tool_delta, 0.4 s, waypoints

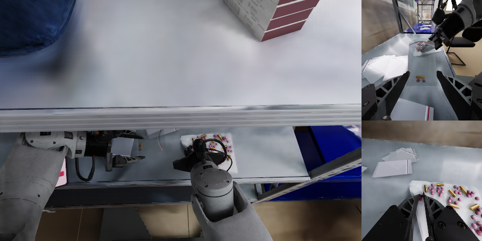R 55 659 251, -13 69 71, 98 0 19, 13. L -106 626 236, 88 45 13, 15 -1 -99, 67. Camera 668, 2 88 47, 100 -3 0

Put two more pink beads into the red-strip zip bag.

R507500493501500499496 L500501500500500500487
